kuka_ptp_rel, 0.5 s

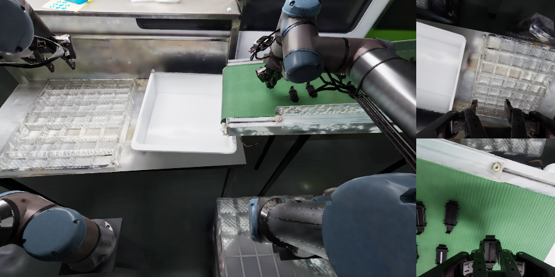R joints 86 -106 115 -118 -95 -13, 459 -279 290, 32 -12 -94, -12 98 -17, 21. L joints 67 -116 105 -94 -80 -32, 406 377 398, 32 6 -94, -19 98 -1, 50. Camera -112 -1 749, 58 -6 -81, -6 -100 3

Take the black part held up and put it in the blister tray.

R: PTP_REL {A1 6.06, A2 5.29, A3 0.89, A4 -11.45, A5 16.88, A6 -17.24}
R: GRIP(0.0)
L: PTP_REL {A1 6.95, A2 21.11, A3 -17.39, A4 11.43, A5 -20.19, A6 -15.44}
L: GRIP(50.4)
